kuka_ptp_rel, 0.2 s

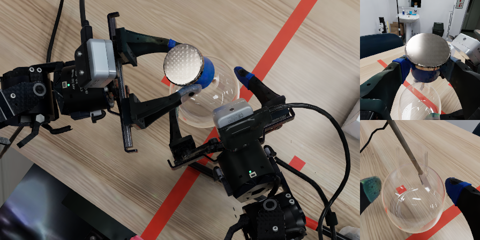R joints 12 14 -42 56 4 23 23, 298 45 86, 52 82 -25, 84 -54 -1, 83. L joints 3 -30 30 75 -15 -25 -42, 284 59 179, 67 -73 12, -74 -67 5, 39. Camera 139 -23 818, 14 9 -99, 56 -83 0

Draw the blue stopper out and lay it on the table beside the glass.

R: PTP_REL {A1 0.03, A2 -0.12, A3 -0.03, A4 -0.05, A5 -0.03, A6 -0.06, A7 -0.05}
R: GRIP(42.3)
L: PTP_REL {A1 1.60, A2 -2.77, A3 -2.09, A4 11.09, A5 -4.98, A6 2.14, A7 17.33}
L: GRIP(0.0)
